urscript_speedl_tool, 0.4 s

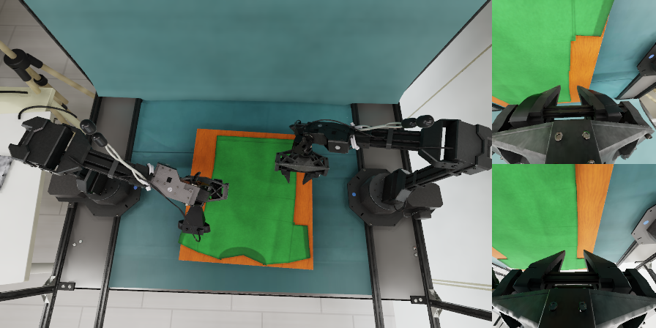R 158 820 236, -4 94 -33, 99 0 -11, 38. L -120 828 221, 2 94 35, -99 -3 12, 37. Camera 959, 0 94 33, 100 0 0

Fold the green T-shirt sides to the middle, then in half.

speedl(in_tool([-0.001, 0.000, 0.000, 0.00, 0.00, 0.00]), a=5) # right
rq_move(98) # right
speedl(in_tool([-0.002, 0.001, 0.000, 0.00, 0.00, 0.00]), a=5) # left
rq_move(98) # left
